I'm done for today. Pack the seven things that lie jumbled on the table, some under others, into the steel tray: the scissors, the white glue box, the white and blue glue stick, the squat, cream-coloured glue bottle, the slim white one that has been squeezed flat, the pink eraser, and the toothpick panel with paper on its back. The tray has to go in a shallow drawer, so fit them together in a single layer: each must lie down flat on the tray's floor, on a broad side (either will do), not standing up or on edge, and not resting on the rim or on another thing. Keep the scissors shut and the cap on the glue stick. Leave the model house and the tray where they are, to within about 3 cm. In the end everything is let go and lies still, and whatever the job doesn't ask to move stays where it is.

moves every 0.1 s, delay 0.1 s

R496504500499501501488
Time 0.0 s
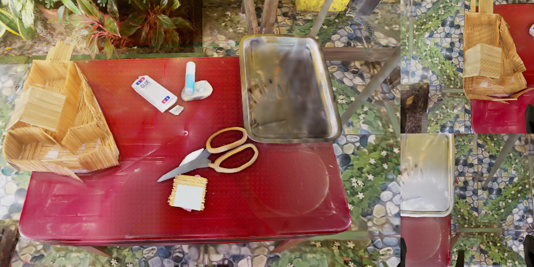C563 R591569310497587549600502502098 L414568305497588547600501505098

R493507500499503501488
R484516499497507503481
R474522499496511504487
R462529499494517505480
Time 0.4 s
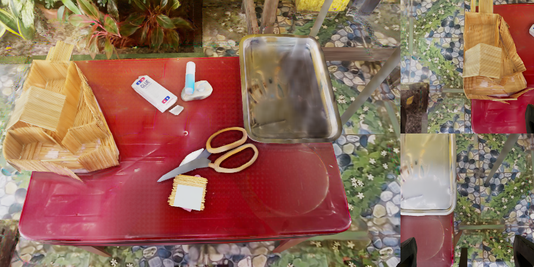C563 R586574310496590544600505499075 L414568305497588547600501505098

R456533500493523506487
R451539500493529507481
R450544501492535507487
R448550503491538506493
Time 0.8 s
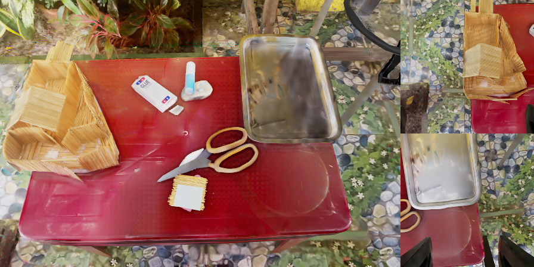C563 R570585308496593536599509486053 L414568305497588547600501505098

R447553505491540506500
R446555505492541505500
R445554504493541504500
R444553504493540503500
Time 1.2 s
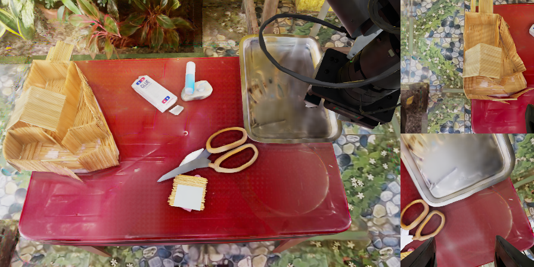C563 R548605308502598522587509451049 L414568305497588547600501505098

R443552502493540502500
R446546502494538501500
R446539503495536501500
R454531502497531501500
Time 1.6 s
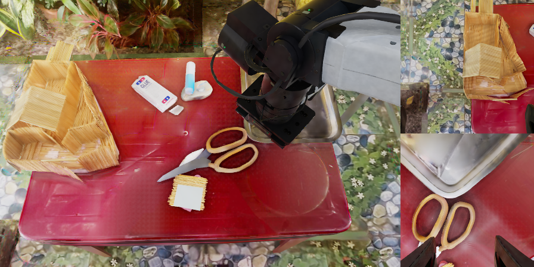C563 R529623308507599511566504425049 L414568305497588547600501505098

R462529499496527500500
R475521496496520499500
R484515495496515498500
R493507494497509498500
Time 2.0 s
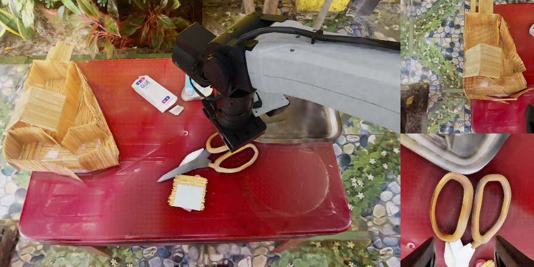C563 R519631309507599507548503412049 L414568305497588547600501505098

R498503494497505498500
R500502493497503498500
R501502494497501497500
R501502494498500497500
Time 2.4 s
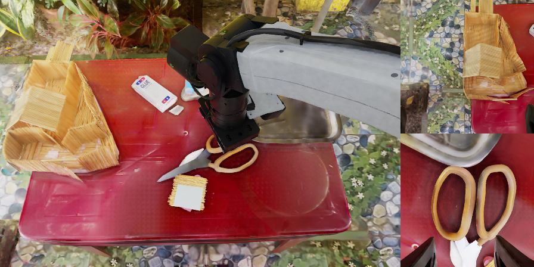C563 R518631309507600507544503410049 L414568305497588547600501505098

R502502494497500497500
R503502493497500497500
R503501494498500497500
R503501496
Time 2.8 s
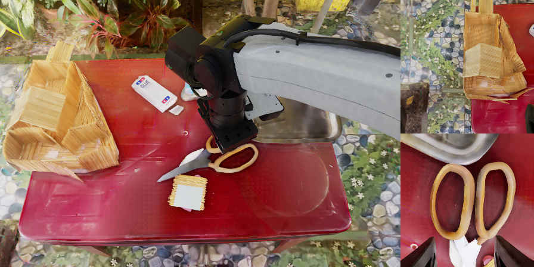C563 R518632309508600506544502410049 L414568305497588547600501505098

R502500497
hold
hold
hold
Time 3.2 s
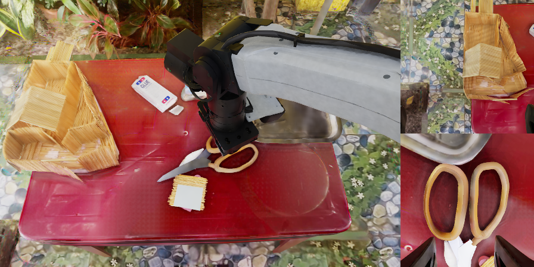C563 R518632307509599504544500410049 L414568305497588547600501505098

hold
R502515501
R503530501
R503537501
R501536503
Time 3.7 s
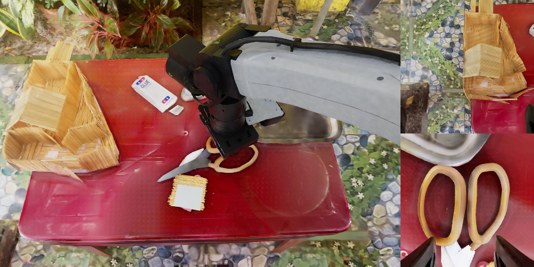C563 R519636307510599504544499410049 L414568305497588547600501505098

R498525506
R497517507503500502500
R498512506502500502500
R500511504
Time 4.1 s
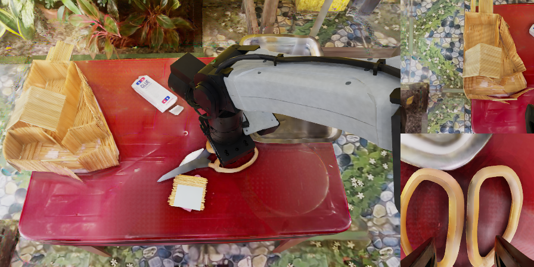C563 R519643307510599503544499410049 L414568305497588547600501505098

R501510502
R502509501
R502507502
R502506501
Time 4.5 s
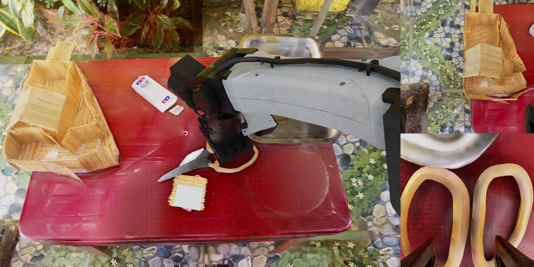C563 R518645307510599504544500410049 L414568305497588547600501505098

R503506501
R503506501
R503505501
R502502502
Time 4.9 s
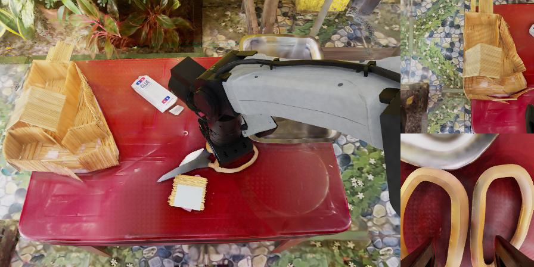C563 R518646307510599504544499410049 L414568305497588547600501505098

hold
hold
R501500500500500500495
R501500500500500500495
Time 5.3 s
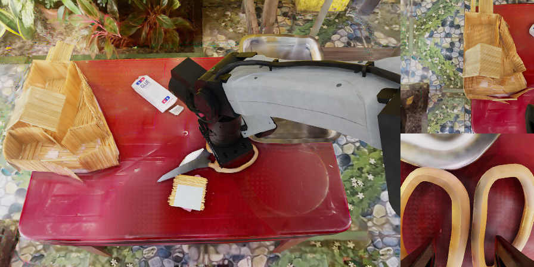C563 R518646307509599504544500410047 L414568305497588547600501505098

R501500500500500500492
R500499501500500500492
R500499501500500500492
R500499500500500500492
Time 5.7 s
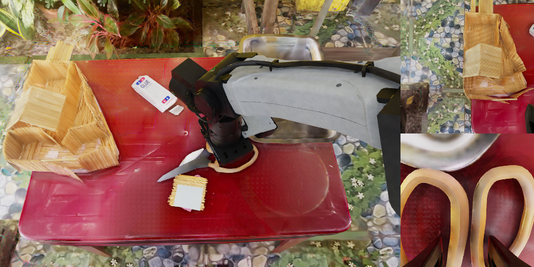C563 R518646307509599504544500410037 L414568305497588547600501505098

R500499500500500500492
R500499500500500500492
R500499500501500500492
R500499500501500500492
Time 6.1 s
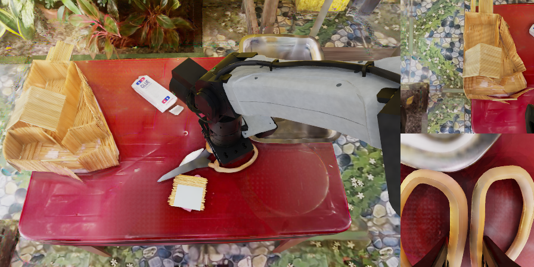C563 R519646307509599504544500410029 L414568305497588547600501505098

R500499500500500500495
R500499500500500500506
hold
hold
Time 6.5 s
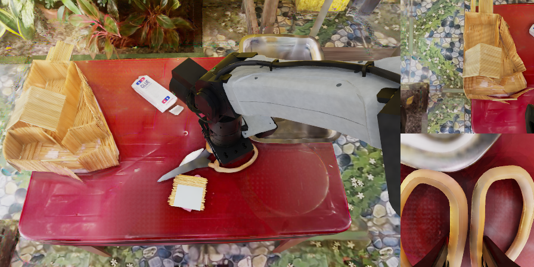C563 R519646307509599504544500410029 L414568305497588547600501505098

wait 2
R499498500
R498496499
R498491499
R499485500
R499472501
R498461501
R500452506502498501500
R503447509502497501500
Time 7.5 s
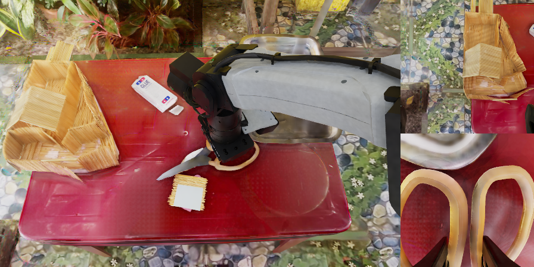C563 R518640308511599503544498410029 L414568305497588547600501505098

R510450519502492501500
R516457527501488500500
R526470541501482499500
R530480551500476499500
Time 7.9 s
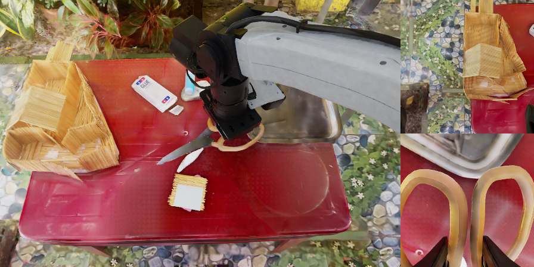C563 R520630315509599506550501413029 L414568305497588547600501505098

R532491560500471498500
R533500566499467496500
R533503567499464495500
R532501568499462496500
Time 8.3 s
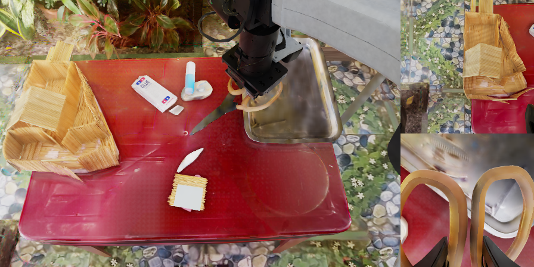C563 R531626336508599509568501426029 L414568305497588547600501505098

R530503564499462496500
R529506560499463496500
R524512548500468496500
R520516537500472496500
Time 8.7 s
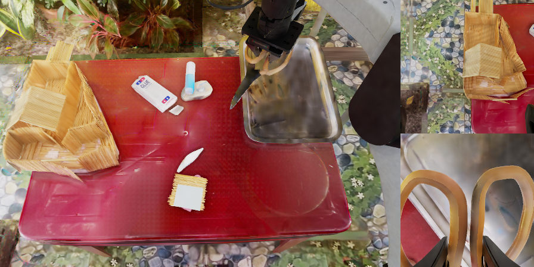C563 R543628362507599515589500454029 L414568305497588547600501505098

R513515523500479497500
R506510517501484499500
R500504510501490500500
R497500508502494501500
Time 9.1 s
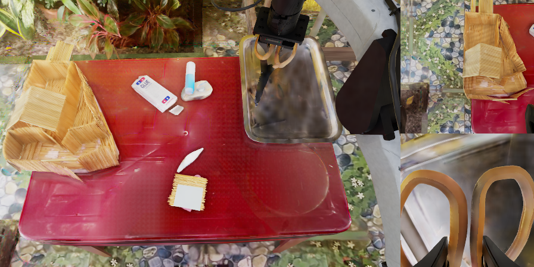C563 R548633367509599514595496468029 L414568305497588547600501505098

R496499507503496501500
R496499504502498501500
R497499504
R497496506503499502500
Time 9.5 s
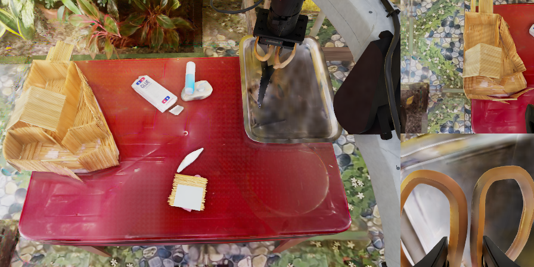C563 R548634367509599514596496472029 L414568305497588547600501505098

R497496506503499502500
R497496505503500502500
R497497503
R498497502
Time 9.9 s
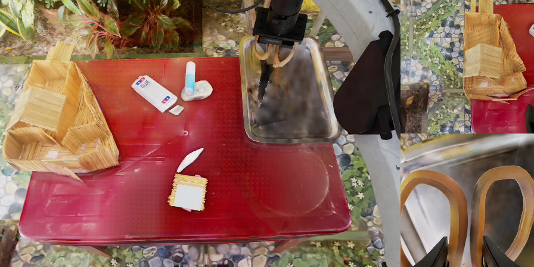C563 R547634368508598516596497472029 L414568305497588547600501505098

R499496500
R499495500
R499495500
R499495500
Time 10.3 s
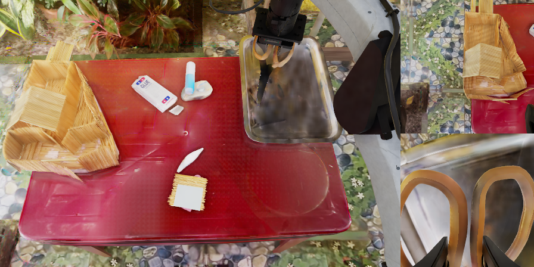C563 R547634368508598516596497472029 L414568305497588547600501505098

R499495499
R499495499
R500502500499500500500
R501510501498500499500
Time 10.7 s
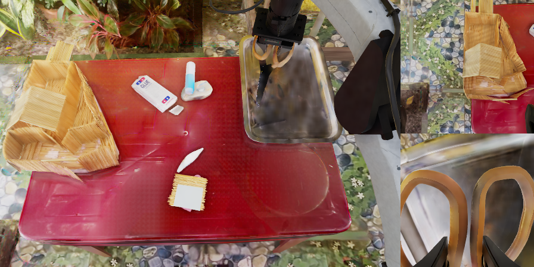C563 R547634368507598516596498472029 L414568305497588547600501505098

R501519501
R501532499495500498500
R502537497494500498500
R501534498496500498500
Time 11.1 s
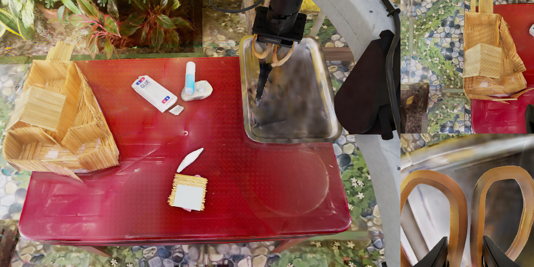C563 R546634369507598517596498472029 L414568305497588547600501505098

R501534498496500499500
R501530498496500499500
R500518502
R499516502
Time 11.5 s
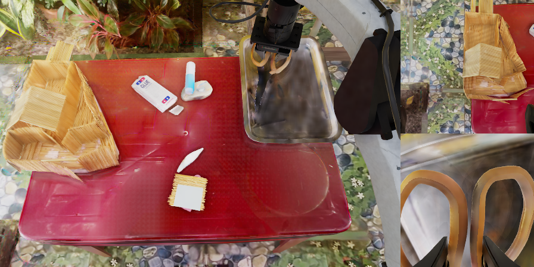C563 R547640368507599514596497473029 L414568305497588547600501505098

R500516500
R500516499
R500516498497500499500
R501516498497500499500
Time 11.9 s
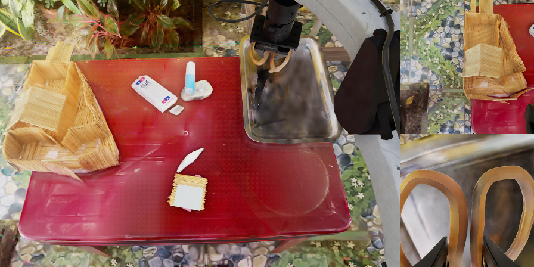C563 R546640369507599516596498473029 L414568305497588547600501505098

R501516498497500499500
R501515498
R500512498
R500506499
hold
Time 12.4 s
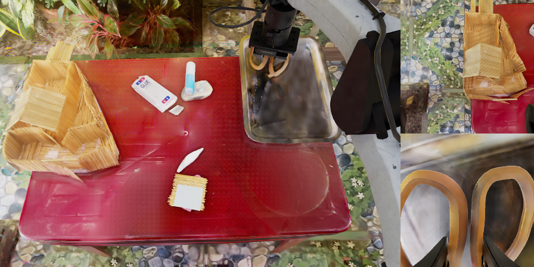C563 R546644368508599513596496473029 L414568305497588547600501505098

hold
R500500500500500500514
R500500500500500500506
hold
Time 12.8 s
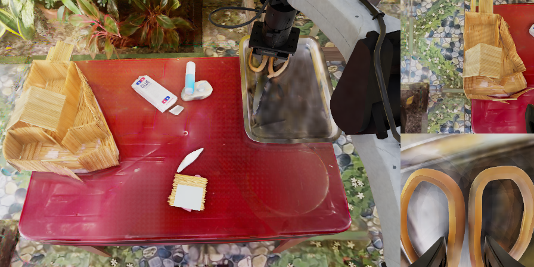C563 R546644368508599513596496473039 L414568305497588547600501505098

hold
hold
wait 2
R500494500
R500488500
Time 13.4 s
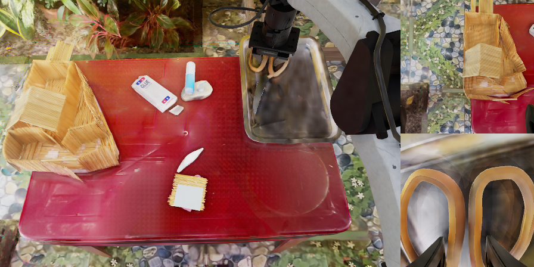C563 R546643368508599513596496473035 L414568305497588547600501505098

R500477500501500500500
R501470496501500500500
R500467489
R498465484499500499500
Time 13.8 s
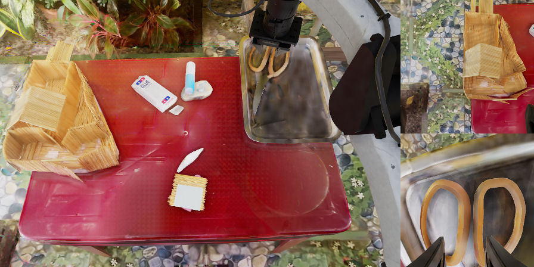C563 R546637370506598517596499472035 L414568305497588547600501505098

R492464475497499499500
R485466465495499499500
R473468450495498499514
R464472439496498500514
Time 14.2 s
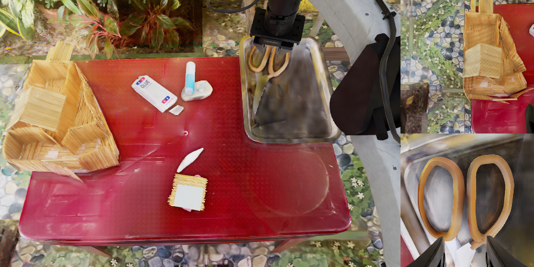C563 R544632362508599510596495473041 L414568305497588547600501505098

R458476432498498501522
R454478436502499503515
R453482438503500504522
R454485437502501504515
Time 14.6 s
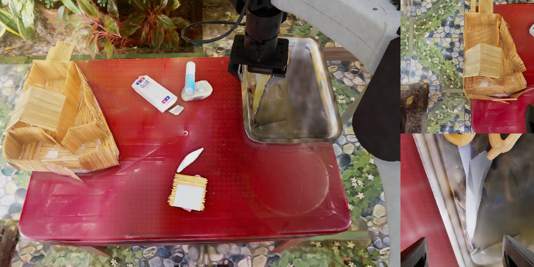C563 R531629337510599503597491479070 L414568305497588547600501505098

R455487436501501504522
R456487434500502504515
R458487432499502504508
R459487430498502504500
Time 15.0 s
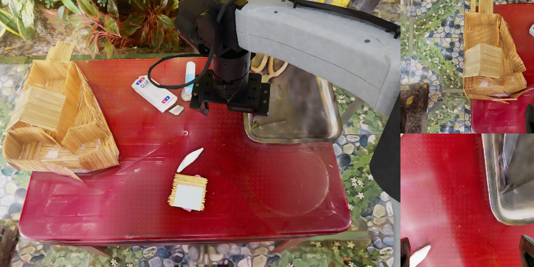C563 R516629315509600501598492483092 L414568305497588547600501505098

R462491432498503503500
R464495434498503503500
R471501444498503503500
R478504453498503503500
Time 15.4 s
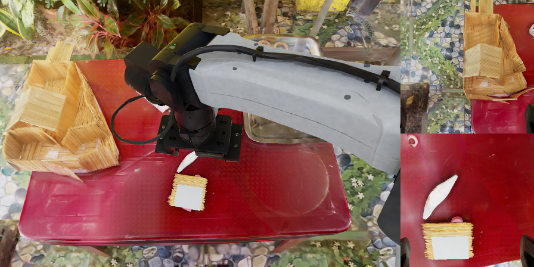C563 R504630296508600498599492485092 L414568305497588547600501505098

R486502469499504503500
R490500480500504503500
R495496489501503502500
R499494493
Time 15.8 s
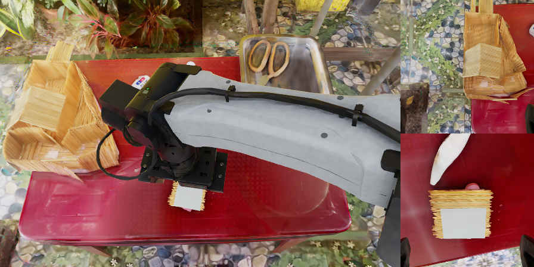C563 R498633287506600496598494484092 L414568305497588547600501505098

R502494494
R503494494
R503494494
R503494494
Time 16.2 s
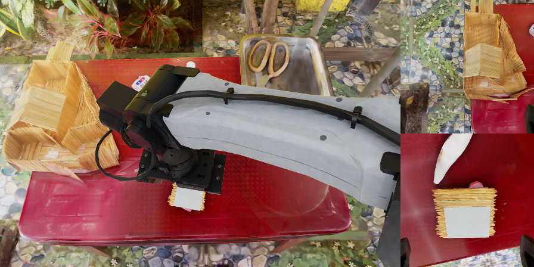C563 R498633286505600496598494482092 L414568305497588547600501505098

R502493495
R502492497
R502494498
R503497499
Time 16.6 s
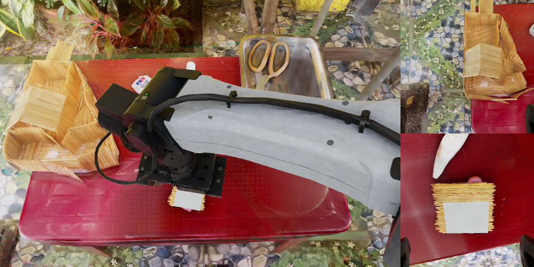C563 R498632285504600497598495482092 L414568305497588547600501505098

R503500499
R503502499
R502502500
hold
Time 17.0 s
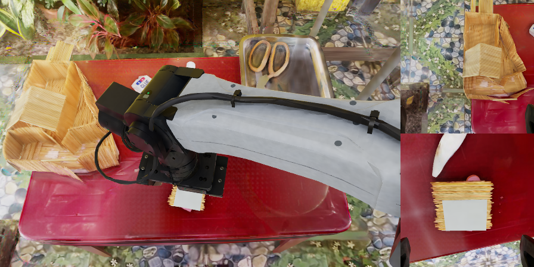C563 R498631285505600497598495482092 L414568305497588547600501505098

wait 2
R500507498
R500513496
R499521496
R495524500
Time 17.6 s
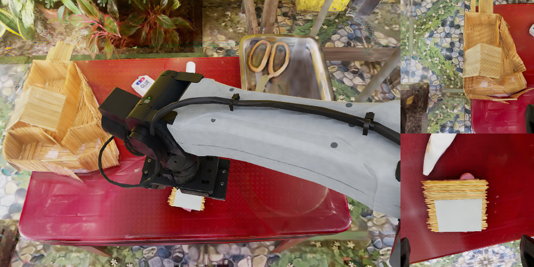C563 R500634283507600495598492483092 L414568305497588547600501505098

R493526503
R492528504502500503500
R492527504
R493525504
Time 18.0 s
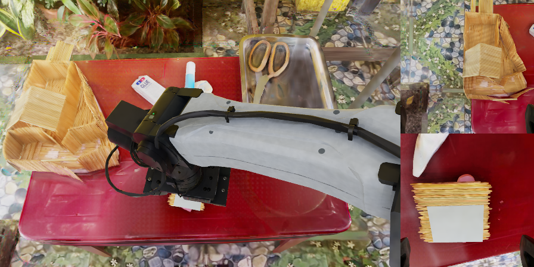C563 R500639283506600496598493483092 L414568305497588547600501505098

R493521504
R494518503
R495515503
R496514502
